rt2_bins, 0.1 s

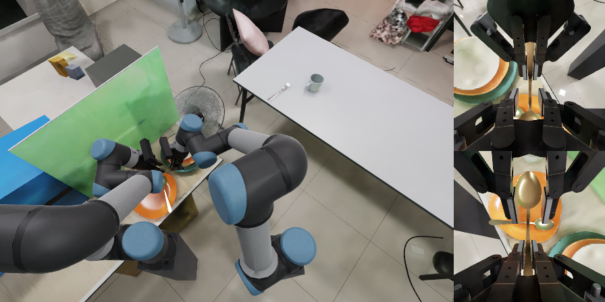R 337 225 215, -17 38 -91, 92 39 -1, 9. L 319 273 239, 19 -46 -87, -92 -39 0, 28. Camera -143 -17 1229, 49 1 -87, 3 -100 1

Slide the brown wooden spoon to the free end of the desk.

0 128 128 131 128 128 128 255 128 128 128 128 128 128 173
